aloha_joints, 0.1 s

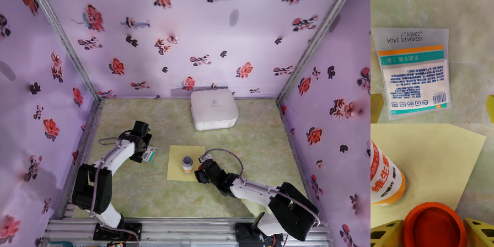R joints 46 85 35 -1 12 17, 270 -76 41, 58 30 -76, 43 -90 -3, 53. L joints -14 98 65 -36 -8 -85, 376 234 66, 37 5 -93, 89 -32 34, 92. Camera -83 17 985, 55 0 -83, 0 -100 0
[-0.237, 1.704, 1.143, -0.637, -0.133, -1.482, 0.99, 0.804, 1.488, 0.612, -0.011, 0.214, 0.305, 0.57]

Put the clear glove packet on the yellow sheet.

[-0.240, 1.704, 1.135, -0.672, -0.153, -1.488, 1.00, 0.804, 1.495, 0.622, -0.014, 0.225, 0.301, 0.41]
